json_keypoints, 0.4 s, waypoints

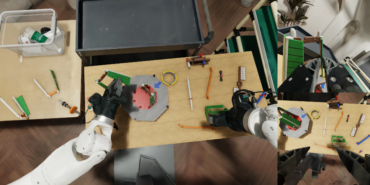R 350 -282 265, 20 9 -98, 12 -99 -6, 75. L 508 95 254, 94 -31 -16, -14 -75 65, 3. Camera 308 22 861, 24 -1 -97, -4 -100 0
{"right": {"points": [326.3, -292.1, 382.3, 344.3, -234.9, 268.1, 355.5, -328.9, 262.2]}, "left": {"points": [395.6, 132.4, 273.1, 506.3, 86.1, 261.6, 509.6, 103.2, 246.8]}}

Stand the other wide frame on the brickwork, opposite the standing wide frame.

{"left": {"points": [358.8, 125.2, 250.6, 453.9, 51.8, 242.4, 463.6, 67.9, 235.4]}}
